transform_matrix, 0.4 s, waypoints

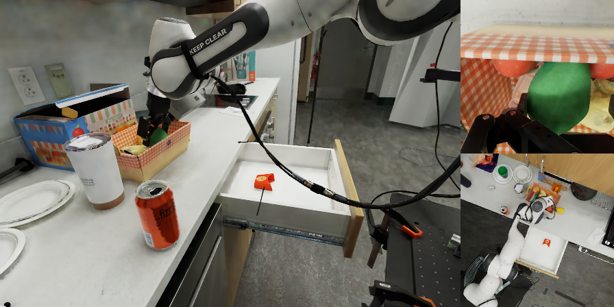R 859 85 263, 37 5 -93, -20 98 -3, 88. Camera 294 497 543, 50 -73 -46, -84 -55 -4
matrix: -0.906 -0.203 0.371 0.859 -0.200 0.979 0.048 0.085 -0.372 -0.031 -0.928 0.263; gripper: 0.088

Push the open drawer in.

matrix: -0.910 -0.203 0.362 0.838 -0.198 0.979 0.053 0.078 -0.365 -0.024 -0.931 0.327
